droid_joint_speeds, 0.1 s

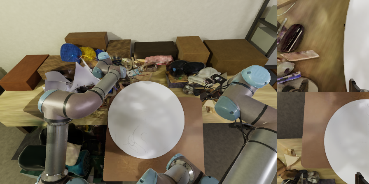R joints 44 -126 111 -94 -70 -41, 375 -368 728, 46 2 -89, 1 100 3, 88. L joints 76 -50 63 -108 -100 -129, 776 206 475, 4 -18 -98, -91 -42 4, 69. Camera -117 -4 1304, 70 2 -72, 0 -100 -3

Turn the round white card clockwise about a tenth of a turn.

[0.00, 0.00, 0.00, 0.00, 0.00, 0.00, 0.00, 0.01, -0.13, 0.52, -0.61, -0.32, -0.27, 0.21]
